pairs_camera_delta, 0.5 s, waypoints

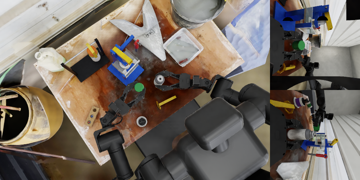R 118 -50 1145, -99 -3 14, 5 -99 11, 50. L 26 -17 1077, 64 -72 25, 76 63 -13, 46. Camera 1210, 0 -12 -99

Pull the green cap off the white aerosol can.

R: position x=+0 y=+2 z=+27 rotation rx=-0.4 ry=-0.6 rz=+0.2 grip=-42 | L: position x=+10 y=+14 z=+66 rotation rx=-5.4 ry=-6.4 rz=-6.6 grip=-46
